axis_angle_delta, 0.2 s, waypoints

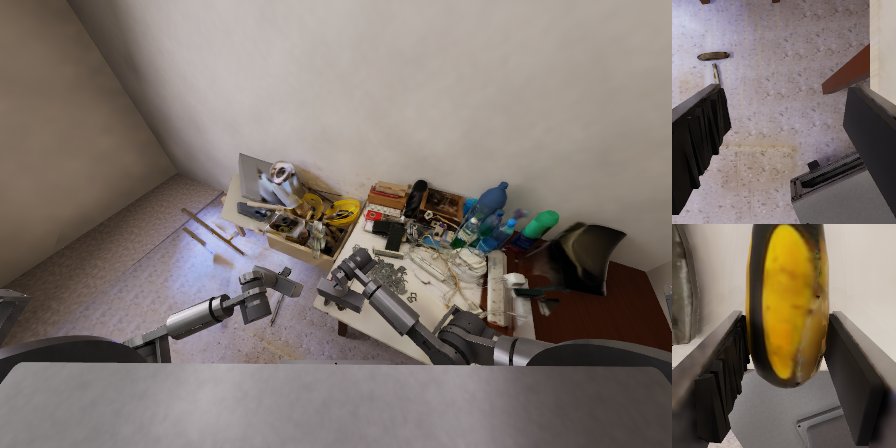R 400 -22 54, 11 -4 -99, -42 -91 0, 33. L 461 181 115, 38 -17 -91, -42 -91 0, 51. Base. Camera 63 0 952, 64 0 -77, 1 -100 0

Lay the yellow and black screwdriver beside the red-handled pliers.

right position: -0.1 0.1 -1.8; rotation: 0.30 0.23 0.92 0.1; gripper: 0.0
left position: 0.0 0.0 0.0; rotation: -0.67 -0.27 -0.69 0.1; gripper: 5.0
base: 0.0 0.0 0.0
